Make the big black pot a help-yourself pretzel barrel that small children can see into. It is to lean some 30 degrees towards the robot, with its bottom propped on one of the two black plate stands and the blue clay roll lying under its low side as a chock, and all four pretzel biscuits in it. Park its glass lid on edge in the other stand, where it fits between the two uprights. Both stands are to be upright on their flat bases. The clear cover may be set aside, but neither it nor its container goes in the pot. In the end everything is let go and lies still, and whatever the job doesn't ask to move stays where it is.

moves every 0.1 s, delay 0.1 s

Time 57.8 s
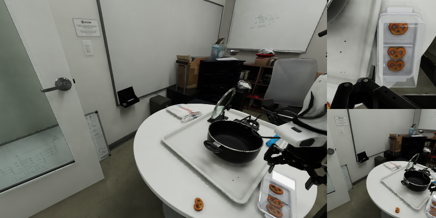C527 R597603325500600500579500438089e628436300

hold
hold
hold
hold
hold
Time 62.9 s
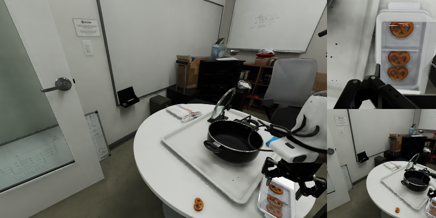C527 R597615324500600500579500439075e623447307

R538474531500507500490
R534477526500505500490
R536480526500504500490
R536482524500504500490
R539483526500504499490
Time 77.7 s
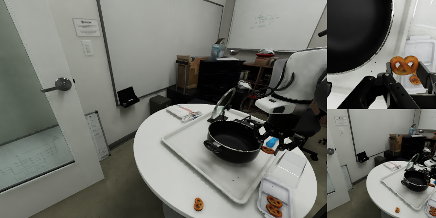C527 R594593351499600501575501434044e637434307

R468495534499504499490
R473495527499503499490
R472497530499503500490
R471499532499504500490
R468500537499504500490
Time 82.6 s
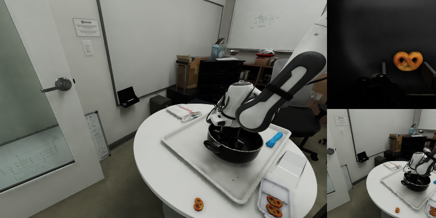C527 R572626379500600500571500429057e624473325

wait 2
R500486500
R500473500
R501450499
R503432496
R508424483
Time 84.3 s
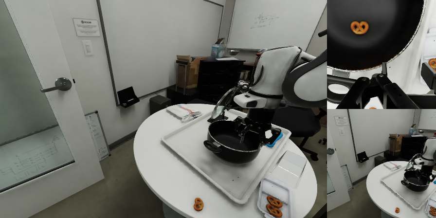C527 R582594355501600497571497430057e635438310

R509502466503501502500
R510505463503501502500
R507504470502501502500
R507509472
R506514473502501502500
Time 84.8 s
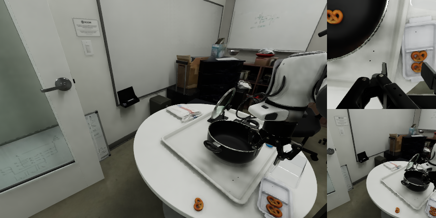C527 R588596340502600497571497430057e635435306

R507520471503501502500
R504518477503501502500
R503525480503501502500
R502529485503501501500
R501532488
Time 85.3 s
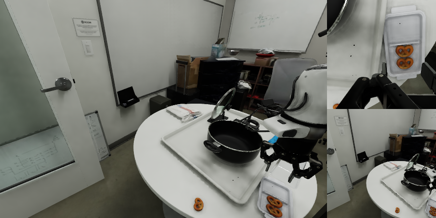C527 R593602328501600498571497430057e632436305

R499529492
R497527496502501502500
R496524500502501502500
R496521502503501502500
R495519503503501502500
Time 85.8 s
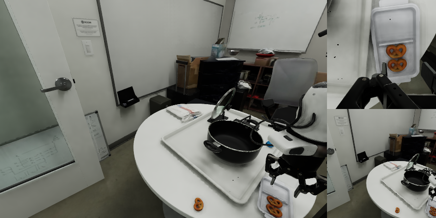C527 R595610322502600497571497430057e626442306

R494517504503501502500
R493515504503501501500
R493515505
R492515506503501501500
R492515507503501502500
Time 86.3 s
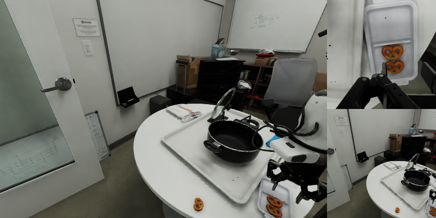C527 R596614320502600497571497430057e624445307

R491513509503501502500
R491511510503501502500
R491509511503500502500
R490507511503500502500
R491507511
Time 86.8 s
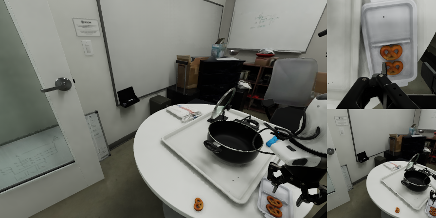C527 R597615319501600498571497430057e623447307

R491507511
R492507509
R495506506
R497504502
hold
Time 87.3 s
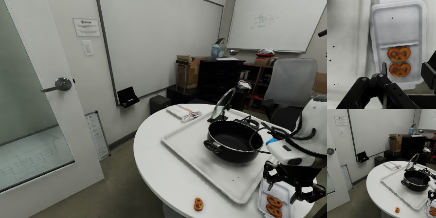C527 R594617322500600500571500430057e621449307

hold
R500498500
R501498500
R501498500
R501498500
R501498500
R501498500
R501498500
R501498499
R500507500499499500500
R500515500499497500500
R501518500
R500522501500497500500
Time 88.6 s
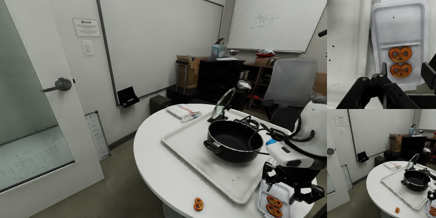C527 R594618322500600500572500431057e620450308

R500523502500497500500
R499523503500497500500
R498521503500496500500
R498519503500496500500
R498515503500497500500
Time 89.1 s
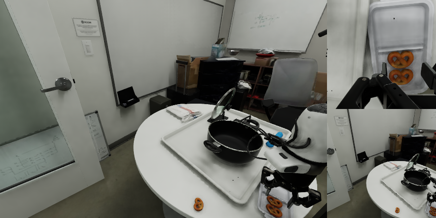C527 R595624322500600499573499432057e618455310

R498515502500496500500
R498515502500496501500
R498515502500496501500
R499513502500496500500
R499511503500497500500
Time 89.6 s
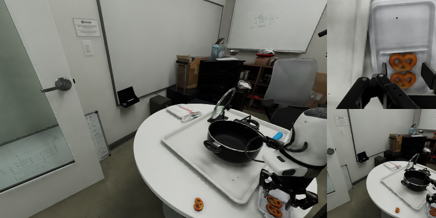C527 R594627322500600499574499433057e617458310

R499509503500497500500
R499507502500497500500
R500507502500497500500
R500506501500497500500
R500506501
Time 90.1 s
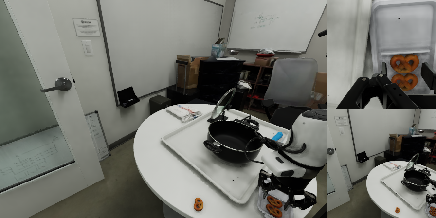C527 R594628322500600499575499434057e617459311

R500504501
R500503501500499501460
R500501501501500501460
R500500500500500500460
R500499500500501500460
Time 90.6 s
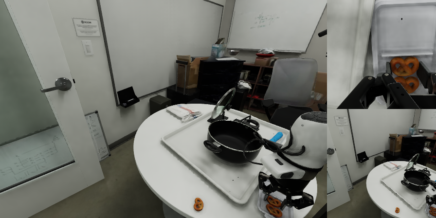C527 R594629322500600500576500435045e616461311

R501499500500501500460
R501499500500501500460
R501499500500501500460
hold
hold
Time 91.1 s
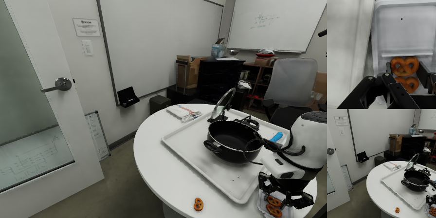C527 R594629323500600500576500435044e616460311

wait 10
R500485499
R500471499
R499448499
R500428499
R501415501499501499490
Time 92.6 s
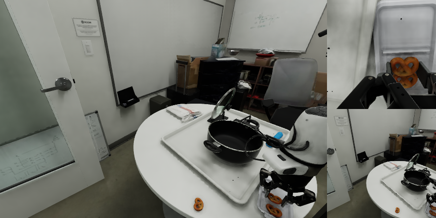C527 R593621323498600501576502435044e620453309

R502408504498502498490
R505429503498502498490
R502442521499502498490
R499453537499502498490
R494469546499502497490
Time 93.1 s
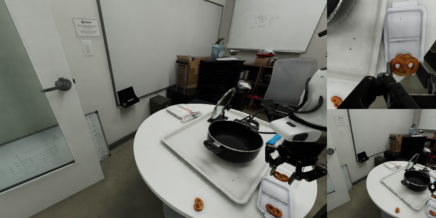C527 R592597329498600501574502433044e633434303

R491480551
R487490551
R488497538
R486501538
R485504539498500498490
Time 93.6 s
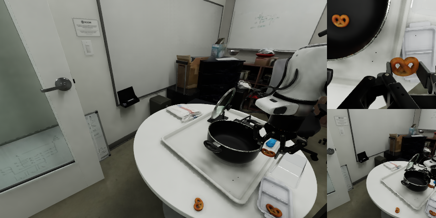C527 R589591346499600502573502431044e639432306

R484505545
R486505539
R485506541
R485507542498500499490
R483507546
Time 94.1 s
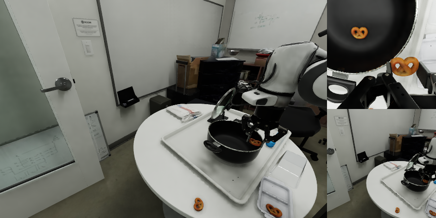C527 R586591358499600502572502431044e639436310

R485507539
R485514539497501498490
R485520539497501498490
R483525542497501498490
R486523534
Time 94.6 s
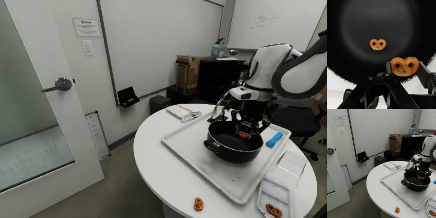C527 R582593372499600501571502430044e637442317

R488531530
R490538526
R491544524
R493549520
R494550516
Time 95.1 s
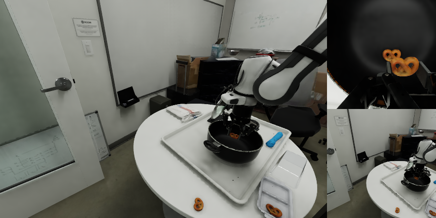C527 R579605382499600500570501429044e634455324

R495546513
R495537511
R495531511
R496525511
R496522511
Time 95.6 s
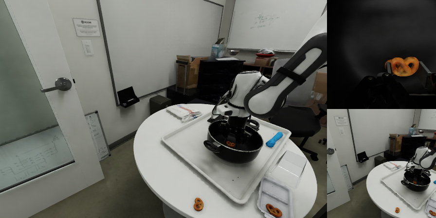C527 R579617382500600498570499428044e631465328

R497519510
R497517509
R497516509502498499490
R498516508502498499490
R498516508502498499490
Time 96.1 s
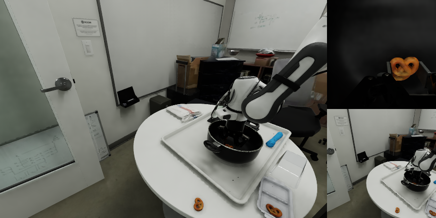C527 R578622383499600497570499428044e631470330

R498514508503498499490
R498511508503498499490
R498508508502498499490
R498506508502498499514
R498505508502498499513
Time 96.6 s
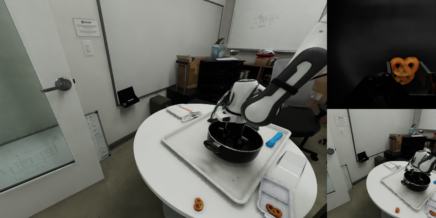C527 R578625383499600498570499429044e630472330

R499505506502499499513
R500504503501500499507
R500503501
hold
hold
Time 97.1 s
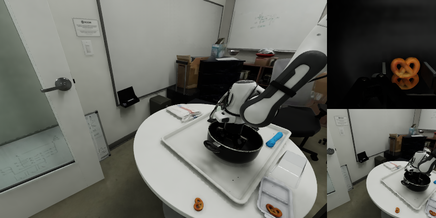C527 R578626385499600499571500430057e630474330

hold
hold
hold
hold
hold
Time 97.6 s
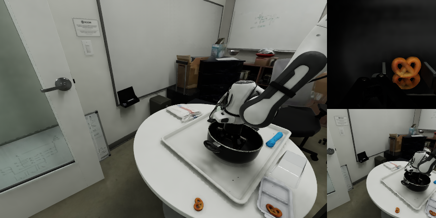C527 R578626385500600500571500429057e630474330

hold
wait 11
R500486499
R500473499
R501451497
R503433494
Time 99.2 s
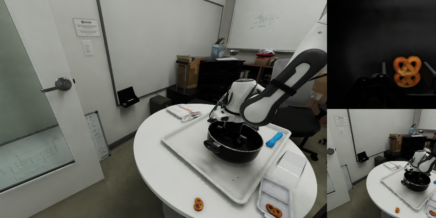C527 R577623386499600501571501429057e630471329

R506424481
R508421468
R512438455
R515455447
R517468444
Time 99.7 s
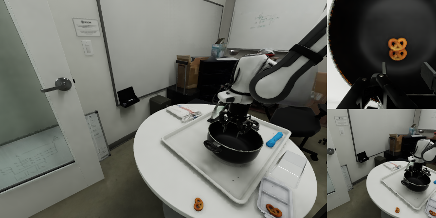C527 R577599381499600501571502429057e634452323

R513481457
R510488459
R508492459
R507495454
R505495463
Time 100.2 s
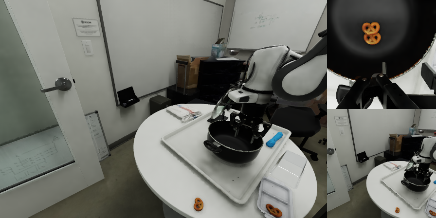C527 R582594363501600499571498429057e637441315

R505495462
R505495461
R505496456
R503496465
R503500464
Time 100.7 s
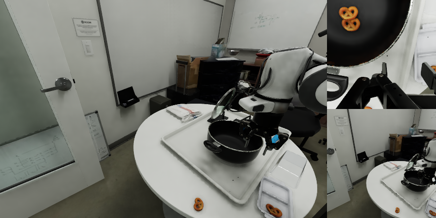C527 R584594349502600498571498429057e637437310

R504504464
R505508460
R503506469
R503510471
R503515472
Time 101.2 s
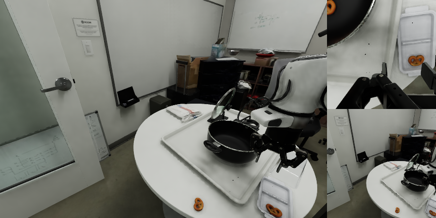C527 R586597334501600498571498429057e634435306

R504520469
R502519476
R500525478
R499528483
R498529485
